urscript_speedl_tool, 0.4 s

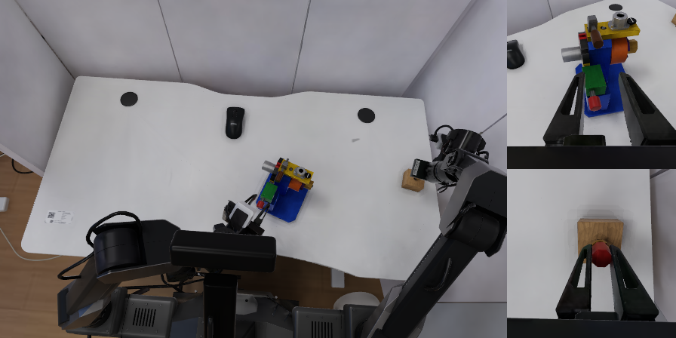R 494 876 341, 10 94 31, 95 -1 -30, 17. L 25 779 225, 56 27 78, 81 0 -58, 32. Camera 947, 1 93 38, 100 -1 0

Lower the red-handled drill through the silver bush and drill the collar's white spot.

speedl(in_tool([0.022, -0.020, -0.089, 0.03, -0.01, -0.07]), a=5) # right
rq_move(253) # right
speedl(in_tool([0.000, 0.000, 0.000, 0.00, 0.00, 0.00]), a=5) # left
rq_move(167) # left
